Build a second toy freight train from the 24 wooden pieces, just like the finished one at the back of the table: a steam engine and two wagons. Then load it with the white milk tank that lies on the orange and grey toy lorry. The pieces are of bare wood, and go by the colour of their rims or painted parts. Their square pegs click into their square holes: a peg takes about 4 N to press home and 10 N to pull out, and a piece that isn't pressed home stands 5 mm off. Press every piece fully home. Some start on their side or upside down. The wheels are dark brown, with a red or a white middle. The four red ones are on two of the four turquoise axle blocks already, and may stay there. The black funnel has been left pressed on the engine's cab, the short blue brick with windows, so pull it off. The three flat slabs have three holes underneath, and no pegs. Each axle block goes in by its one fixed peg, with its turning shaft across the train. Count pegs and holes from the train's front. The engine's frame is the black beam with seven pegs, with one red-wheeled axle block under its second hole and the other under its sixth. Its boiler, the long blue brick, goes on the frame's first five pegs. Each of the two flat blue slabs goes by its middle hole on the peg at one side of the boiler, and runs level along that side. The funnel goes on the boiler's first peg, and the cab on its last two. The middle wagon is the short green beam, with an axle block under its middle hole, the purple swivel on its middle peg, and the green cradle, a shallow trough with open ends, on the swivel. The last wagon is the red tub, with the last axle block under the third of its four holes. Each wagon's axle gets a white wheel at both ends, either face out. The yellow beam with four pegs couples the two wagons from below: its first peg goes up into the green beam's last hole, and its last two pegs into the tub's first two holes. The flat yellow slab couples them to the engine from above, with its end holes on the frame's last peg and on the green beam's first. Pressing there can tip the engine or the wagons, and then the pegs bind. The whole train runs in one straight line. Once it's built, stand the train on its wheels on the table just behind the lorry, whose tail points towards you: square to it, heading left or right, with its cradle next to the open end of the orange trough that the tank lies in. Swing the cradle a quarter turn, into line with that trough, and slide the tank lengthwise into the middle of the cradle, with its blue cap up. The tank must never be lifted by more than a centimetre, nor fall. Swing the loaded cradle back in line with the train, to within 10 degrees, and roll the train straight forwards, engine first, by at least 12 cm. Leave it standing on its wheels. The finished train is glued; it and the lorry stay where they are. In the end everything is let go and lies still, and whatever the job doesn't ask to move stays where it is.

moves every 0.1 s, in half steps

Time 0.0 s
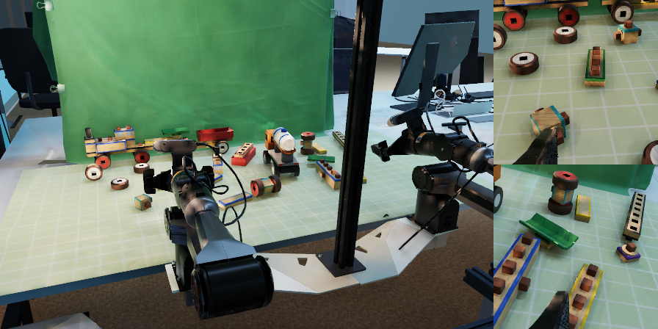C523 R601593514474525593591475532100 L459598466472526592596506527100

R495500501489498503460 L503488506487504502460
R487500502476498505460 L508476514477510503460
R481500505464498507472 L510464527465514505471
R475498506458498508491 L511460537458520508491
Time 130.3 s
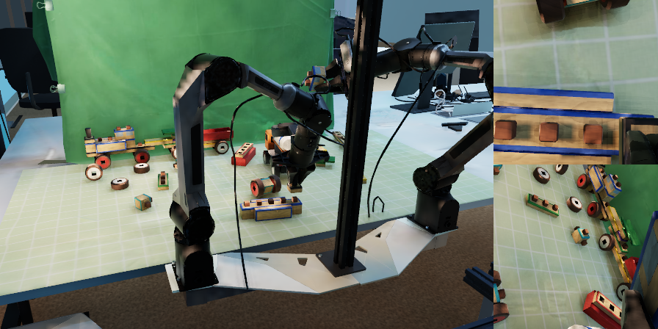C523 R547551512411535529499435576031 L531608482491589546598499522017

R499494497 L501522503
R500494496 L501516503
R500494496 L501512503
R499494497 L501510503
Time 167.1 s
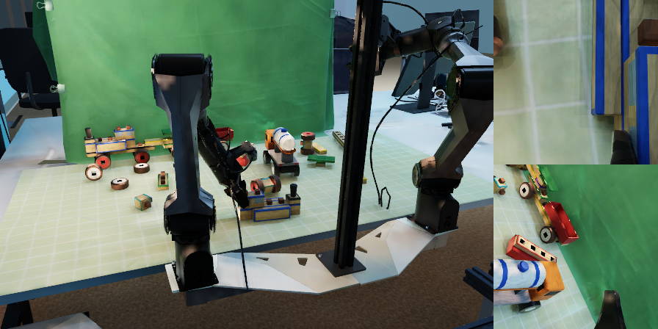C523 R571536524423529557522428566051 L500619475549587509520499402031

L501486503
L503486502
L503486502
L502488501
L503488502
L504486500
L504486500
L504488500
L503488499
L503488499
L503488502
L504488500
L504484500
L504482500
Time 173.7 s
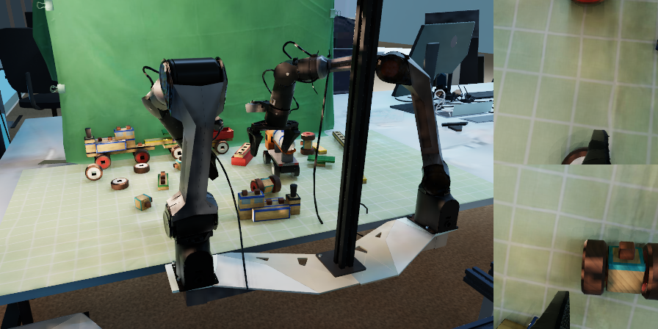C523 R517600512483598512586509550099 L479601481544585529543508410052

R473548482507514495500 L496506500
R474542485506510497500 L496506500
R485536489505506499500 L496504500
R496532495504502498500 L496504500
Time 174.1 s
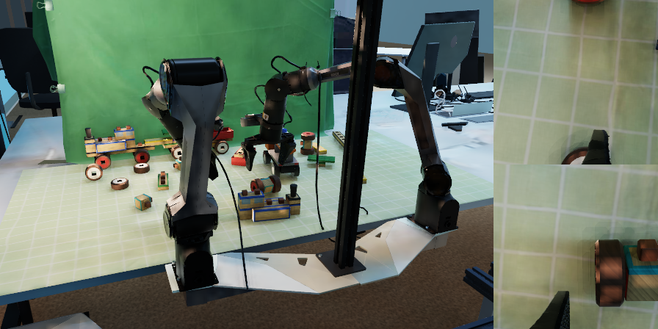C523 R515609508488598515589504545099 L479601481544585529543508410052

R501528498 L496504500
R500522500503500499500 L496504500
R497516501 L496504500
R497512501502500501500 L498504499
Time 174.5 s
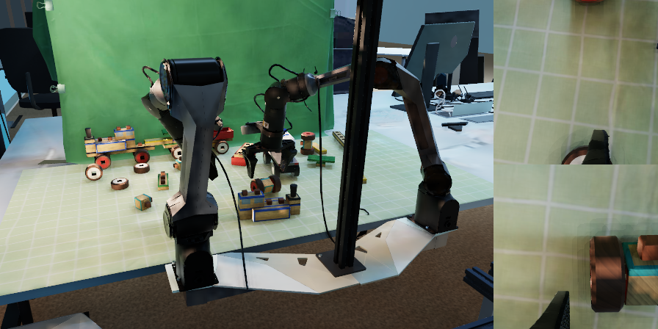C523 R516613508491599514589502545099 L478601481544585529543508410052

R497510501 L498504499
R498512499503500499500 L498504499
R498512499 L498504499
R497508501 L498504499
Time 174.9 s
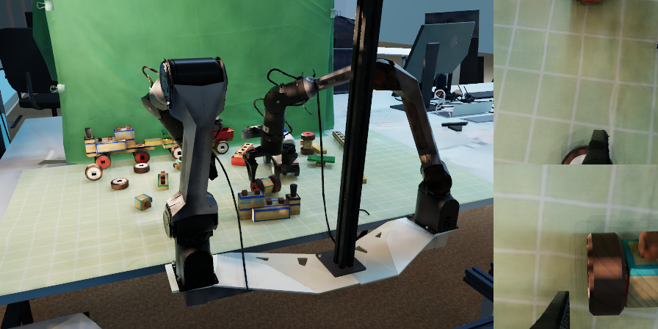C523 R516616507493599514590501544099 L478601481544585529543508410052

R496500502 L498504499
R494496503 L498504499
R494494503 L500504500
R494494503
R494494503
R494494503
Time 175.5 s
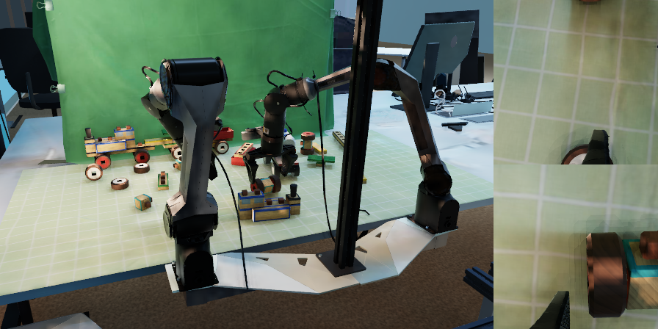C523 R516617507492599514590500544099 L478601481544585529544508410052

R494494503
R496496502
R499496502
R499496502
R499496502
R499496502
R499496502
R499496502
R499496502
R499496502
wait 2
R497514505
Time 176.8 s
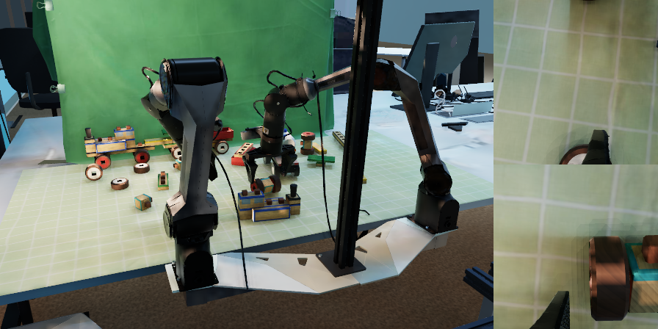C523 R516617507491598515589501545099 L478601481544585529544508410052

R497528510
R497536510
R500536507
R500534507
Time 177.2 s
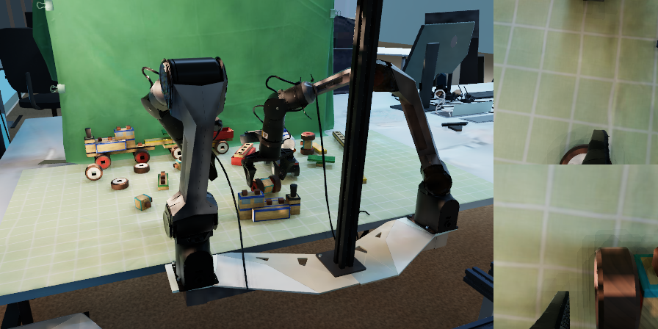C523 R515620508490598516589502545099 L478601481544585529544508410052

R500530507
R501530505
R503530506
R504526505
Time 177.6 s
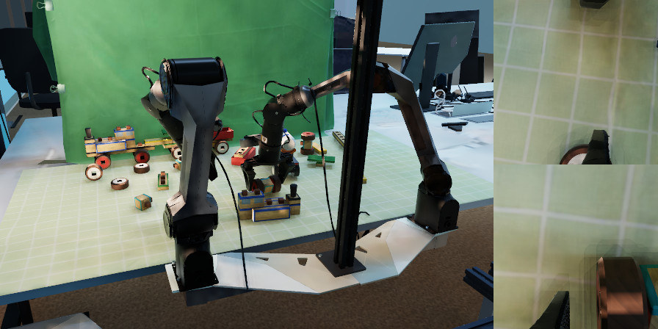C523 R514623509490598516589502545099 L478601481544585529544508410052

R504524505
R501524505
R502522504
R502518504
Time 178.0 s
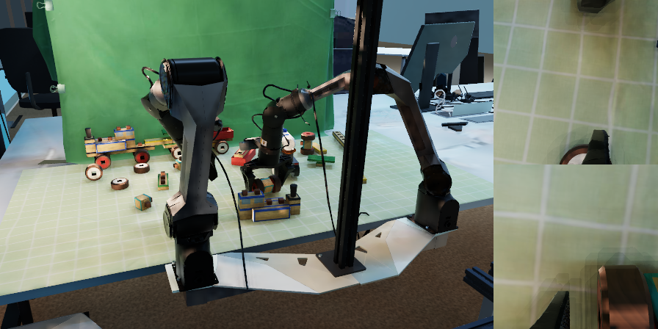C523 R514625509490598516589502545099 L478601481544585529544508410052

R505514503
R505512503
R505510503
R505510503
R505510503
R503510502
R504510500
R504508500
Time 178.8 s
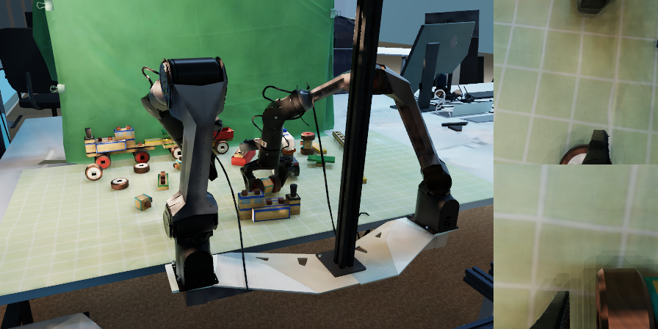C523 R514626509490598516589502545099 L478601481544585529544508410052

R503506502
R503506502
R503506502
R504506500
R503506499
R502506501
R502504501
R502504501
hold
R502504501
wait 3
R500502500500498500464
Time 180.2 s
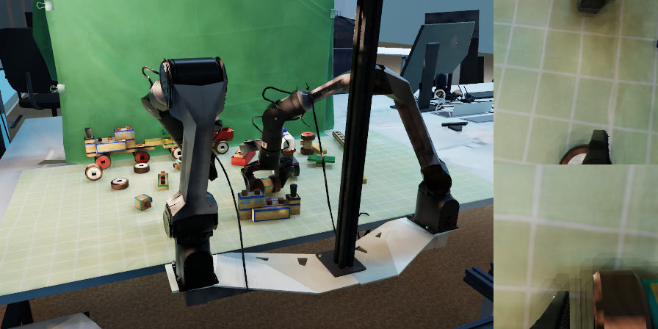C523 R515627510491598515589501545093 L478601481544585529544508410052

R500500500500498500464
R500500500500500500478
R500500500500500500490
R501500498500500500490
R501500498500500500490
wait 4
R501484498
R501468498
R499454497
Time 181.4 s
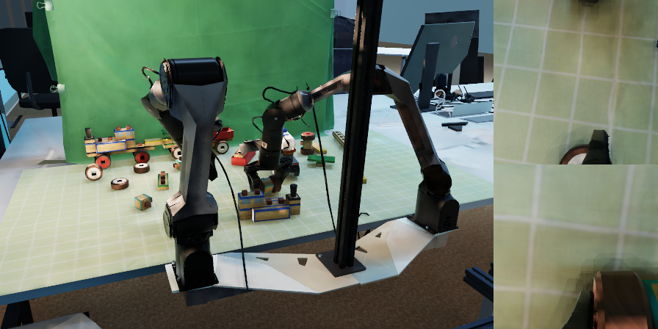C523 R515626510491598515589501545075 L478601481544585529544508410052

R498440496500498500490
R495448497
R495462497
R496476495 L483500497496488502500
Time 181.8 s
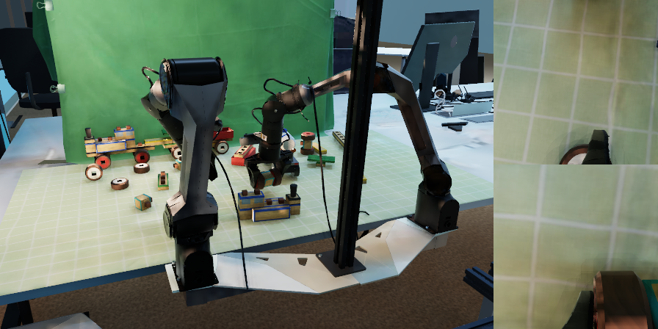C523 R515622510492598516589500545075 L478601481544585529544508410052

R496480495 L468500495495474504500
R495482497 L453498493494460506500
R495486497 L445494491496454507500
R495486497 L442492489496450507500
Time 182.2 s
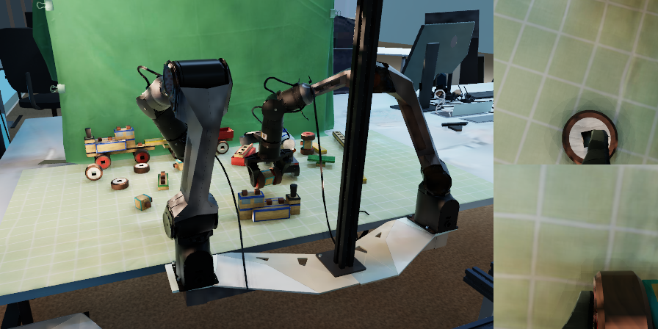C523 R515621510492598516589500545075 L471602480535587533560506420052

R495488497 L443492487496450507500
R495488497 L442492485497448505500
R495488497 L443492483499448506500
R495488497 L443490483499448506500
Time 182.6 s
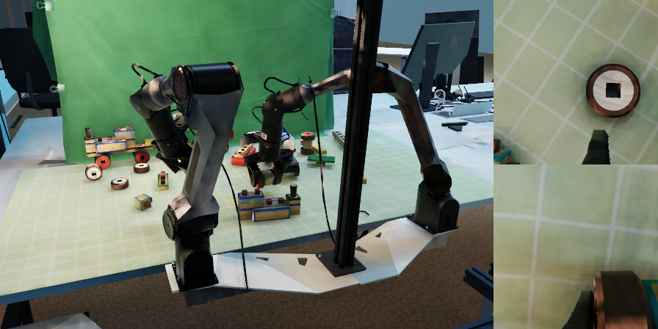C523 R515621510492598516589500545075 L462601477523589539580506440052

R496488495 L444490481499448506500
R497488498 L445490479501448505500
R498492499 L444490477501448505500
R499494497 L445488475504448505500
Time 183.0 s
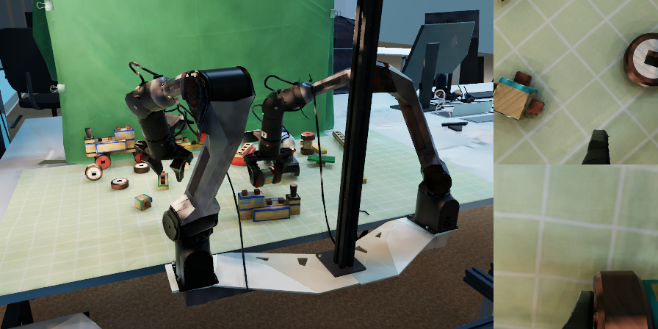C523 R515620510491598516589501546075 L453600473509590543593508465052

R499496497 L445486475504448505500
R499496497 L449486473506448506500
L449484473506448506500
L451484469506448506500
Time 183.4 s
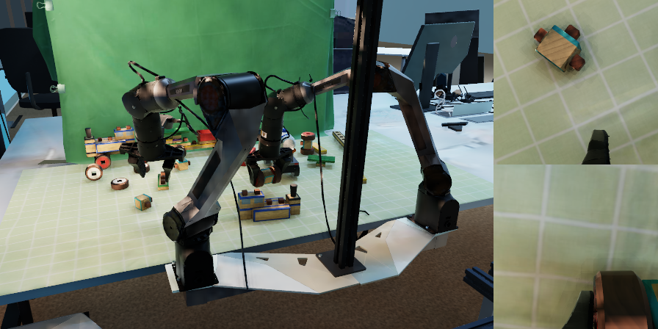C523 R515620510491598516589501546075 L446599469494589544599510492052

L449484468508448507500
L451484465508448507500
L453482466509448508500
L454480464509448508500
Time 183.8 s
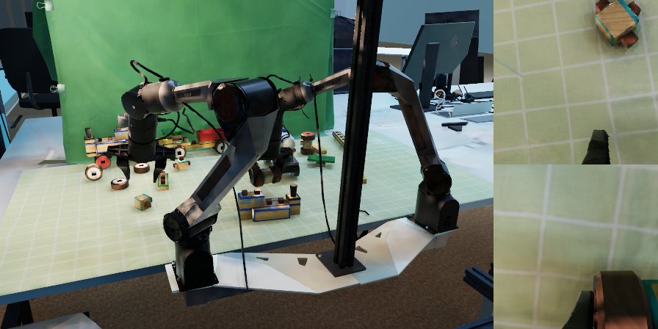C523 R515619510491598516589501546075 L439597463480588543597512520052

L455480462512450507500
L457480459512450507500
L459478460514450508500
L461478459513450510500
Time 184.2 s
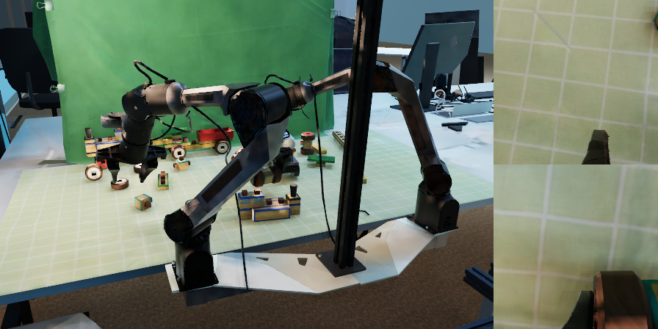C523 R515619509491598515589501546075 L432595456466585540588513547052

L462476457515450511500
L463476456515450511500
L464474454516450512500
L467474453516450512500
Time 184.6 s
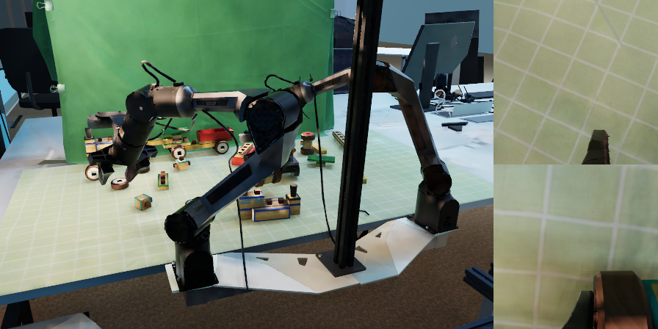C523 R515619509491598515589501546075 L428592449452581535571512570052

L470474452518450513500
L480480467513466510500
L480480470513470510500
L482478471512472512500
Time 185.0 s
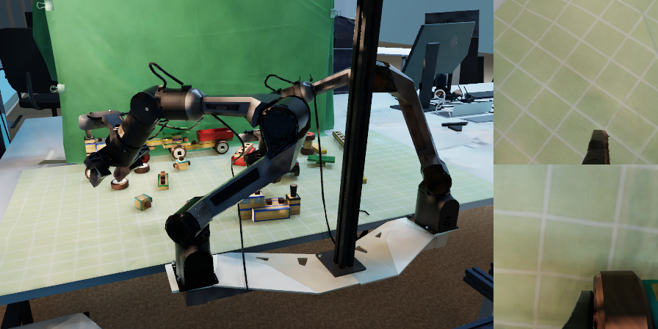C523 R515619509491598515589501546075 L425590443443577529555510583052

L482478471512470512500
L487482479508480509500
L489484482507482508500
L491484483507484508500
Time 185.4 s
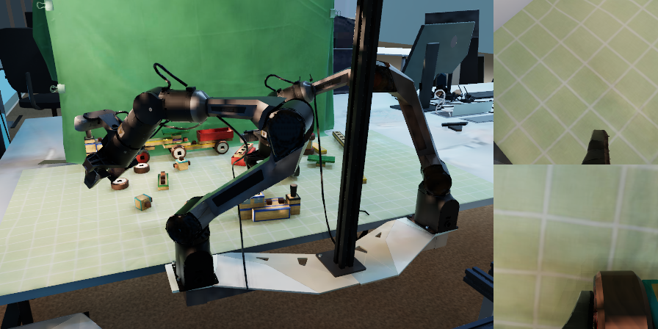C523 R515619509491598515589501546075 L423589440438574524544507590052

L491482483508484509500
L489482482508484509500
L489482482508484509500
L490482485508484509500
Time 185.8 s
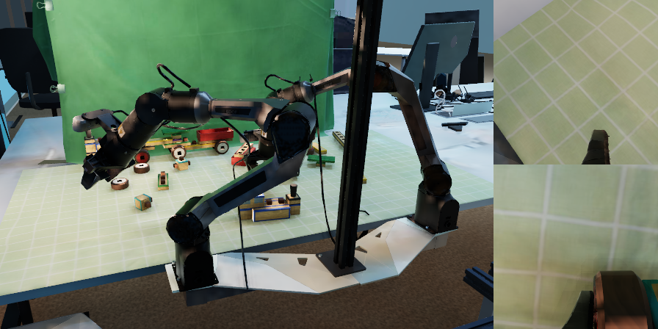C523 R515619509491598515589501546075 L422588437435572522538506592052

L493484492507490508500
L494486494505494507500
L495488497503496506500
L496488500501498505500
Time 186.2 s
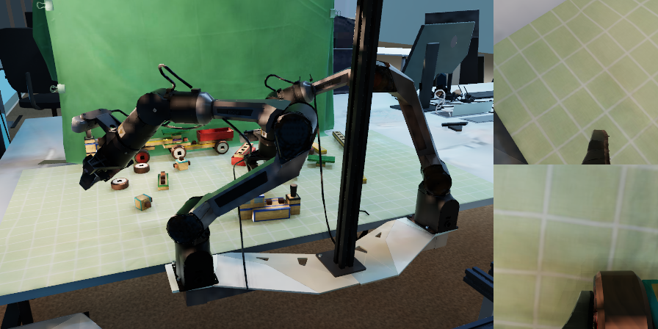C523 R515619509491598515589501546075 L422587436433571520533504594052

L497488501501498505500
L496488502501500505500
L497488501501500505500
L497488501501500505500
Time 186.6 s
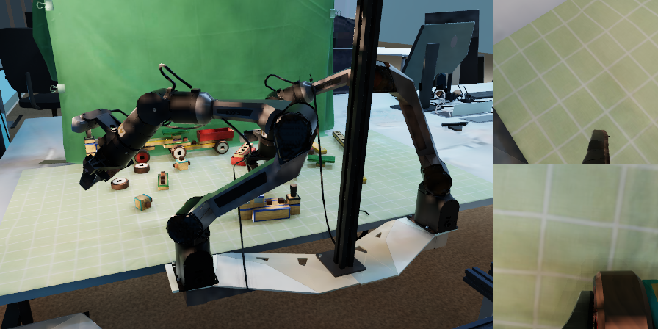C523 R515619509491598515589501546075 L422587436433571520532504595052

L497488501501500505500
L497488501501500505500
L496488502501500505500
L496488502501500505500
L496488502501500505500
L494484487507490508500
L490478473512478512500
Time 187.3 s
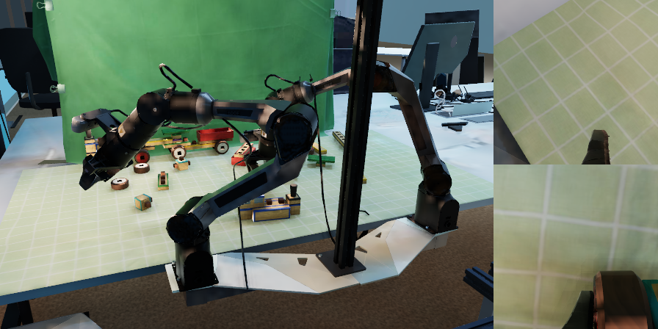C523 R515619509491598515589501546075 L422587435431570518530504595052

L491478479509480512500
L493482492508490509500
R483474497499496506490 L497486498505496507500
R467450493500492512490 L497488501501500505500
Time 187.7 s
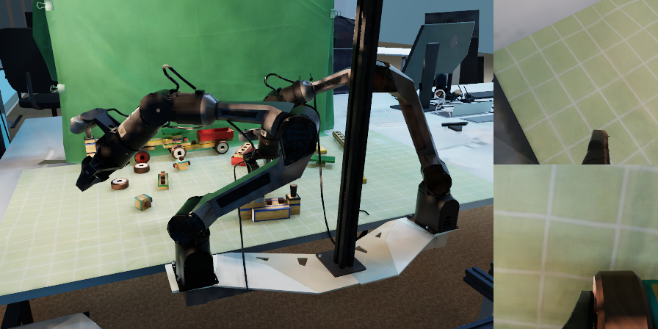C523 R513618509489598515589503546075 L421586432429569515523502597052

R468450491500492512490 L496488502503500506500
R456472477498484515490 L496488502503500506500
R443496462494476518490 L496490502501500505500
R441508459493474517490 L498490503
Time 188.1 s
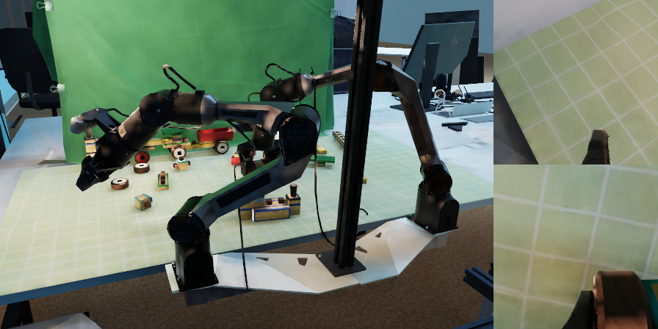C523 R508612507482597513585509552075 L421586432429568516523502597052

R427512455494472522490 L496488502501500505500
R423514453495472525490 L496490502
R427514458496474523490 L496490502
R425510454497474526490 L496488502
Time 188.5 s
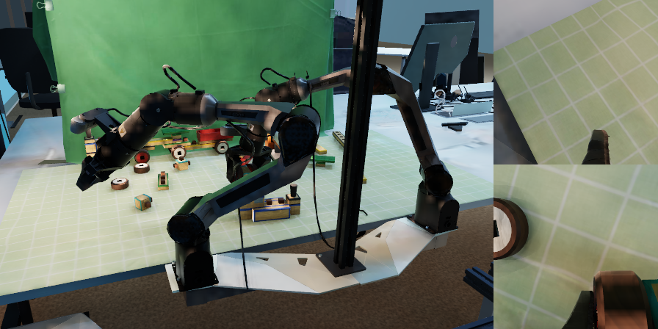C523 R496613498468595505574522564075 L421586432429568516523501597052

R422508452496474527490 L496490502
R427506455498476527490 L496490502
R423504453499476530490 L496488502
R422502452501476531490 L497490501
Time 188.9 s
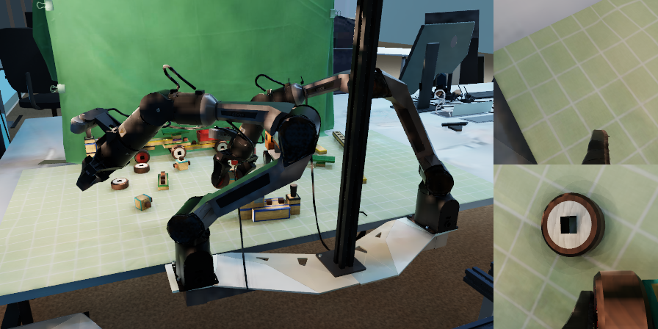C523 R485613490455589498561533572075 L421586433429568516523501597052

R426500457502478529490 L497490501
R425496454502480532490 L497490501
R423494453503480534490 L496490502
R427494458504484533490 L496488502
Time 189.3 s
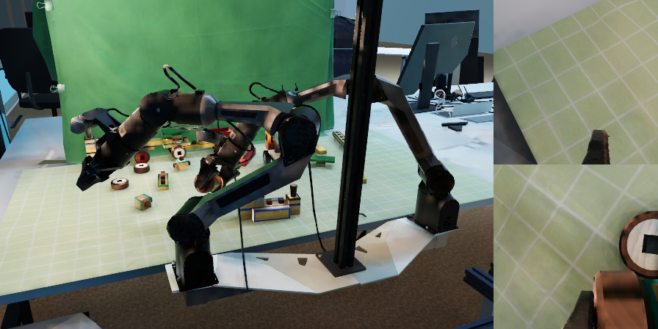C523 R474613482442581492546541579075 L421586433429568516523501597052

R425492458506484534490 L497488501
R423488457509486536490 L497490501
R431488464509488533490 L497490501
R429486463511492537490 L496488502
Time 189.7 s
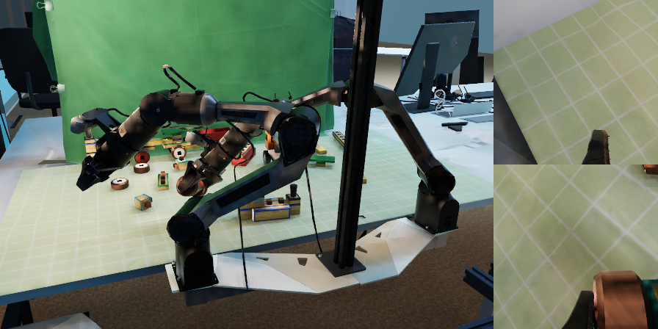C523 R463611474430570488531546583075 L421586433429568516523501597052

R424486463515494539490 L496488502
R437488473515496534490 L497490501
R436490474521500535490 L497488501
R432490477523504539490 L497488501
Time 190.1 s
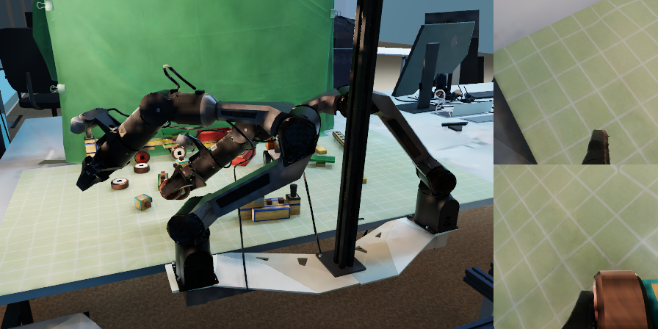C523 R453609468419557490520544588075 L421586433429568516523501597052

R428488477530510543490 L497490501
R432488474532512544490 L496488502
R444490477533516542490 L496488502
R455490478537520540490 L497488501
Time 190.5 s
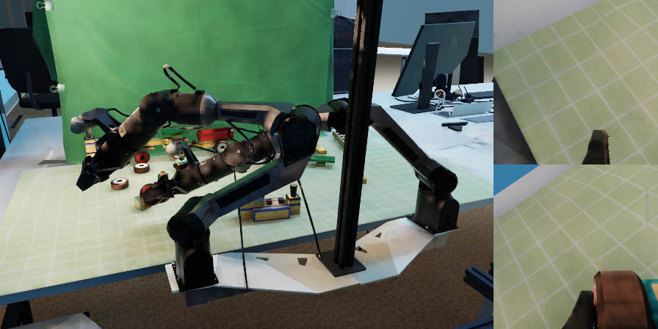C523 R443609462408538502516533593075 L421586433429568516523501597052

R471498490539526532490 L497488501
R484508500541532524490 L497490501
R499522513540536514490 L497488501
R511532520540538507490 L497488501
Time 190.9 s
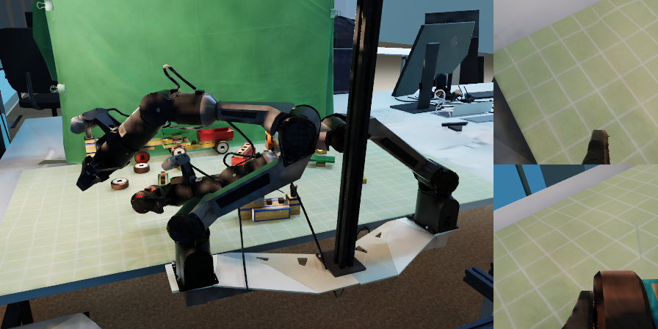C523 R440611459405525521525516595075 L421586433429568516523501597052

R517542522534534501490 L496490502
R516546521526528499490 L496490502
R513536517517518498490 L497488501501500505500
R507532516512512500490 L497488501
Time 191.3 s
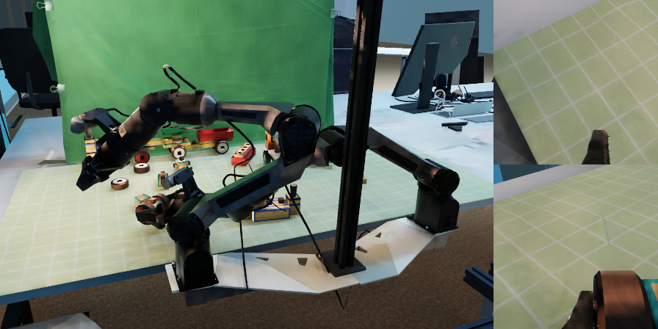C523 R442617461409522535537504593075 L421586433429568516523502597052

R504528514507508500490 L497490501
R503526511506506501490 L497490501
R502522508506504501490 L497488501
R502520508504504500490 L497488501
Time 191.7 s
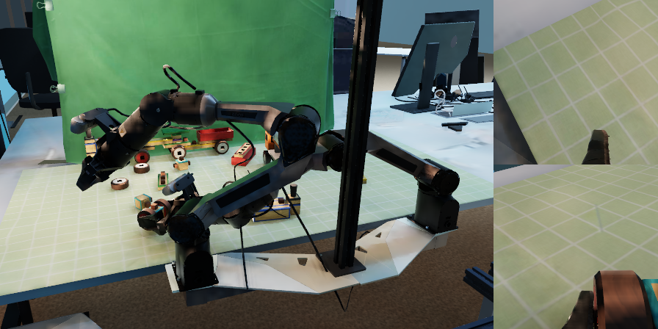C523 R443621462410522537538503592075 L421586433429568516523502597052

R500516507505502503490 L497490501
R501512505505502503490 L497490501
R500514507505502503490 L497488501
R500516507505504503490 L497488501
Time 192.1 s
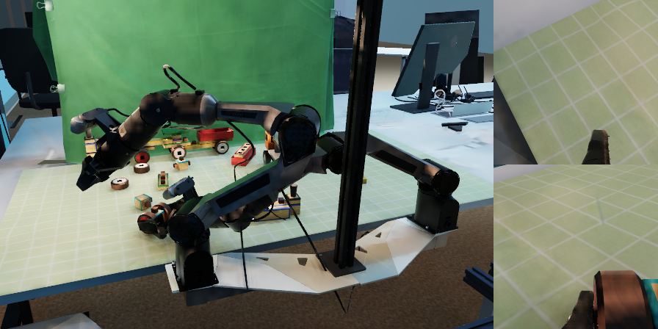C523 R443624461410522536538503592075 L421586433429568516523502597052

R500512507505504503490 L497488501501500505500
R502506508506504501490 L496488502501500505500
R503504506 L496488502501500505500
R503504506 L497490501
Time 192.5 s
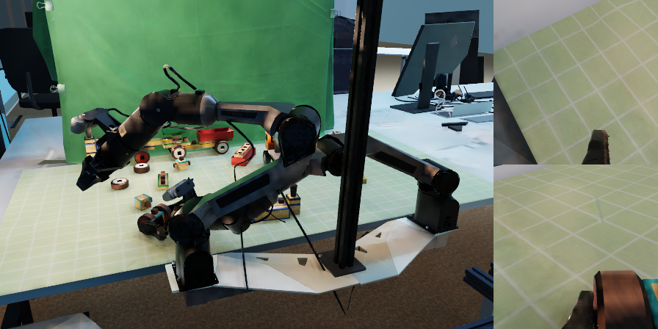C523 R442624462410522537538503592075 L421586433429568516523502597052

R503504506 L497490501
R503504506 L497490501
R503504506 L497490501
R501504505 L497490501
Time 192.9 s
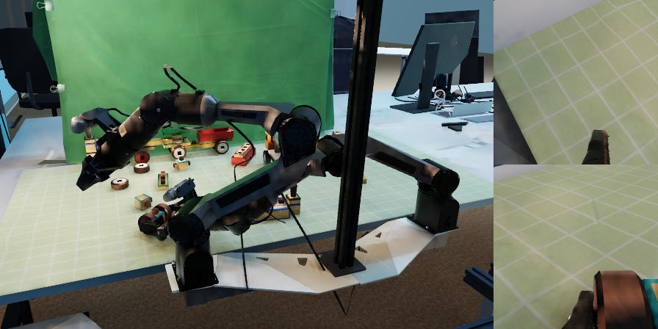C523 R443624462410521538540502592075 L421586433429568516523502597052

R501504503 L496490502
L496490502
L497490501
L497490501
L497490501
L497490501
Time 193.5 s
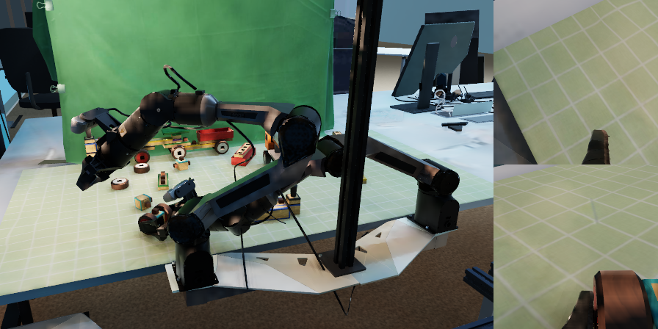C523 R443624462410520538540501592075 L421586433429568516523502597052

L496490502
L496490502
R499502502500500500522 L497490501
R500502500500500500522 L497490501
